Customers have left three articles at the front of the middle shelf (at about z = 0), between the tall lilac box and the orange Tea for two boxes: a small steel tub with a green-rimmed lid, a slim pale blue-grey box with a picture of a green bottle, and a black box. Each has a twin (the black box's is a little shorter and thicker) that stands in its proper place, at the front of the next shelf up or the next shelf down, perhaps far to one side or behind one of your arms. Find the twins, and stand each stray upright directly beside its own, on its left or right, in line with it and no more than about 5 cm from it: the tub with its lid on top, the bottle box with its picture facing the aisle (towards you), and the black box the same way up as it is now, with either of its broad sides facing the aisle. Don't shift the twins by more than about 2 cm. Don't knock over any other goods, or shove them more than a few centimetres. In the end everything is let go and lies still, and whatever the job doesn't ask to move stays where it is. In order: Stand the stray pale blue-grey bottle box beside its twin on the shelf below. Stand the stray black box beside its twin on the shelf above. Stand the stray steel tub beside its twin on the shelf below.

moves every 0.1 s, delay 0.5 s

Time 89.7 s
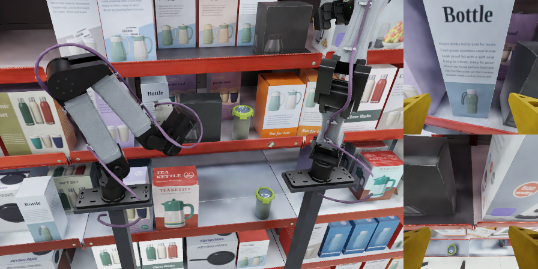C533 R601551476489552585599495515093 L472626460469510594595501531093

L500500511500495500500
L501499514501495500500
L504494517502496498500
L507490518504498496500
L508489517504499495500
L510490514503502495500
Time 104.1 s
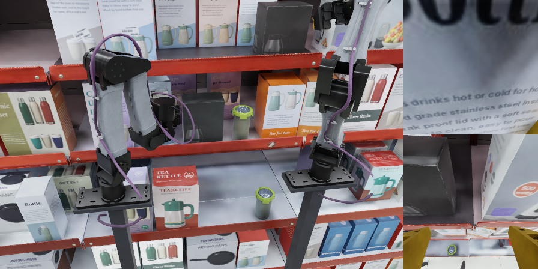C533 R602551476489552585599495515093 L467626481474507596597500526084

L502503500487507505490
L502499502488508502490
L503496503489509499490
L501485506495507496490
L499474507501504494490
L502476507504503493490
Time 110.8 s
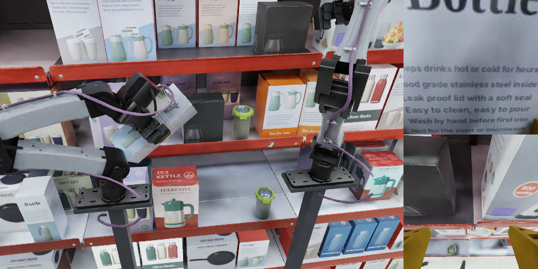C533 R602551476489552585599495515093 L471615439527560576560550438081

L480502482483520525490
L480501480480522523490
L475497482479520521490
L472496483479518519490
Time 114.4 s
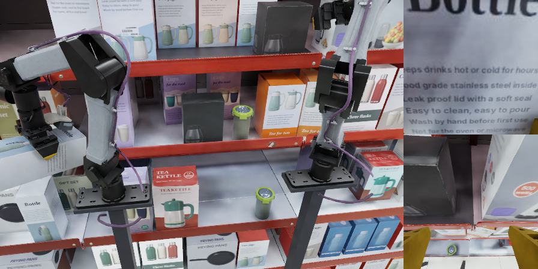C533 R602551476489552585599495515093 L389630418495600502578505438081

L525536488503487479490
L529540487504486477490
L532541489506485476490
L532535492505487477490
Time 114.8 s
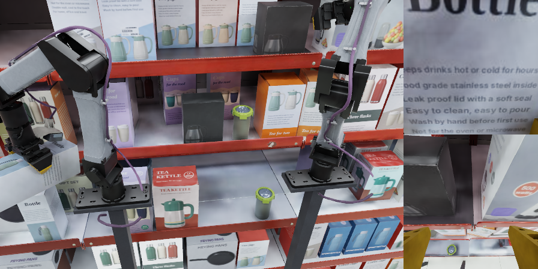C533 R602551476489552585599495515093 L385638414502600503586499449081

L538538493507486476490
L540538495509485476490
L544543496512482474490
L547542498513483473490
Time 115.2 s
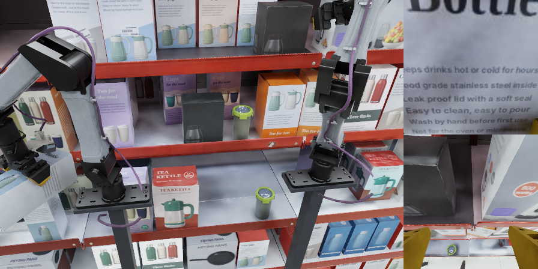C533 R602551476489552585599495515093 L383648408510599507592494462081

L546531505513486476490
L544523510513489479490
L543518513513490480490
L545517514513491479490
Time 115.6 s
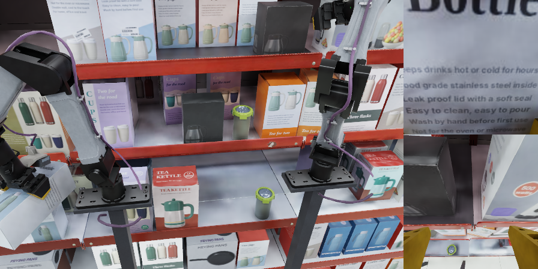C533 R602551476489552585599495515093 L384660403518597515596486477081

L547514515513492479490
L547511516512493479490
L548507517512493479490
L549506517511494479490
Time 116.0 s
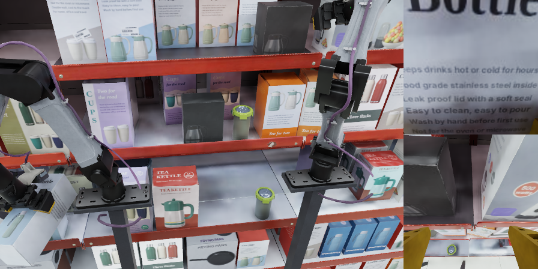C533 R602551476489552585599495515093 L385669400521595524597482488081

L550506517511494478490
L551505517511495478490
L549502517510496479490
L548499517510496480490
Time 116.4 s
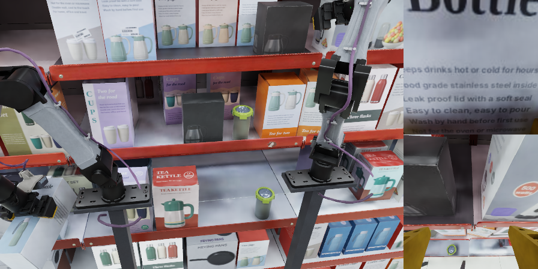C533 R602551476489552585599495515093 L386673400521593530598480492081

L547497518509497480490
L546497518509497480490
L547497518509498480490
L547496518509498480490
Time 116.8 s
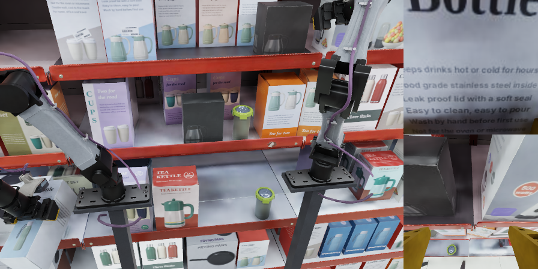C533 R602551476489552585599495515093 L387676399522592533597478495081

L547496518509498480490
L547496518509498480490
L547496518509498479490
L547496518509498479490
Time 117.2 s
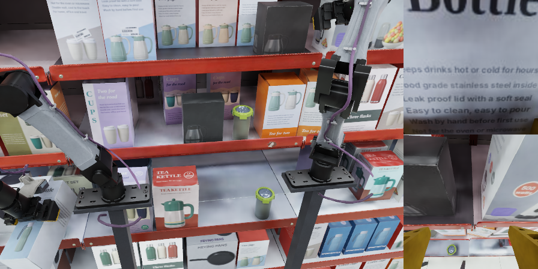C533 R602551476489552585599495515093 L387676399522592534598479496081

L544495516508498481490
L540493515507498482490
L539493514507499482490
L537493513507499483490
L537493513507499483490
L537493513507499483490
L537493513507499483490
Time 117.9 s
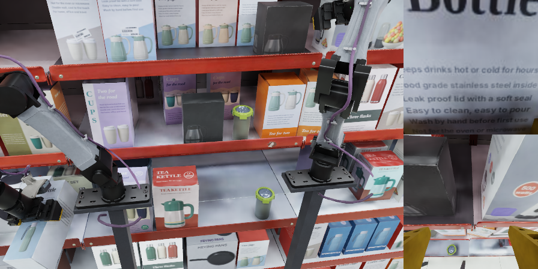C533 R602551476489552585599495515093 L389677400524590536597476496081

L537493513507499483490
L536492512506499483490
L532491510505499485490
L526490508504500488490
L522490506503500489490
L521491505503500490490
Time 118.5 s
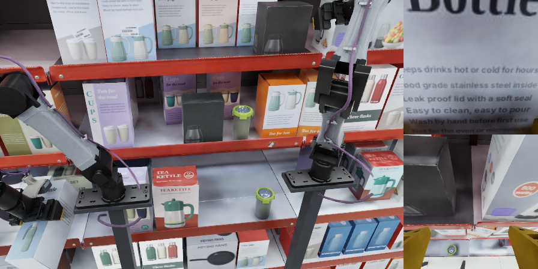C533 R602551476489552585599495515093 L390678401525589537597474496081

L520491505502500490490
L520491505502500490490
L517492509508498492490
L514494514514496494490
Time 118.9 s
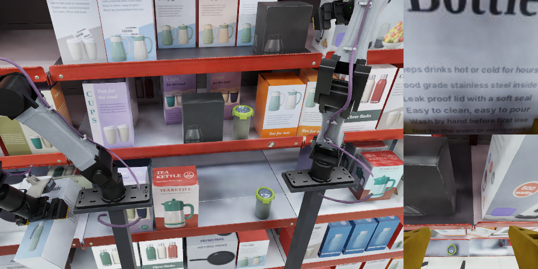C533 R602551476489552585599495515093 L393678402529587539595470496081

L514497517520492494490
L513500519524489495490
L511501519525487497490
L507501519525485499490
L503500519525484501490
L501498519524483502490
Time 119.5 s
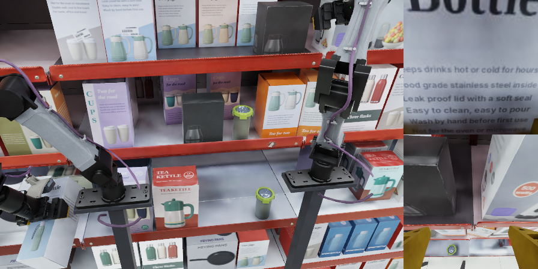C533 R602551476489552585599495515093 L394678404527584548595470498081

L499496520524482503490
L498494520523481504490
L495492520523480506490
L494490520523480508490
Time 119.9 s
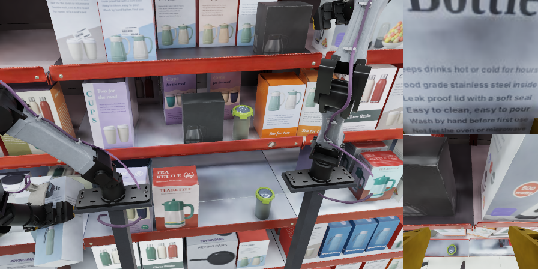C533 R602551476489552585599495515093 L396682406519571568595468507081

L492488520523481511490
L490487519522481513490
L489486519521482516490
L488484518521483518490
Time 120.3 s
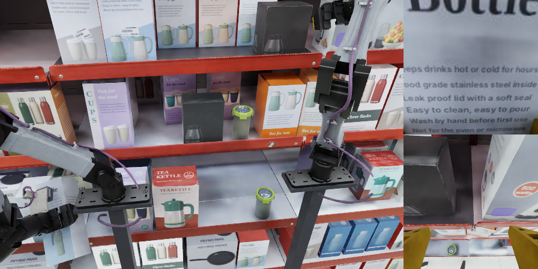C533 R602551476489552585599495515093 L395684409501557582594471519081

L488483517521485520490
L489482517520486521490
L494482521520490520490
L499481524519494518490
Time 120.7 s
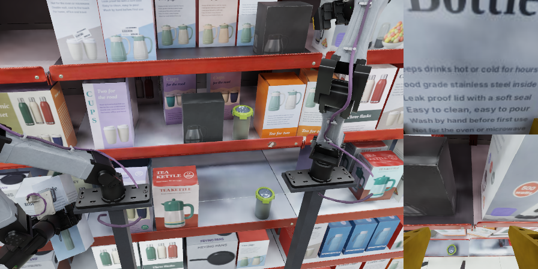C533 R602551476489552585599495515093 L394684414481541589592476531081

L501484528516502513490
L503486528512506509490
L502489525510508506490
L503492523508508503490
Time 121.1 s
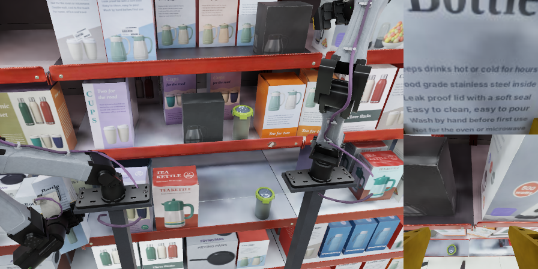C533 R602551476489552585599495515093 L393683418463522590591487540081

L503493521508508501490
L503493520507507500490
L503491514507505499490
L504492514507505499490
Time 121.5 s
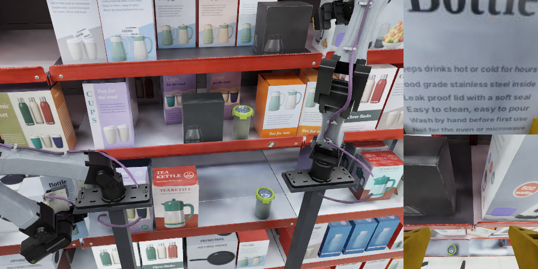C533 R602551476489552585599495515093 L394683427468511594594495532081

L505492516506506498490
L506492517506507498490
L508491518506508497490
L511491518506508497490
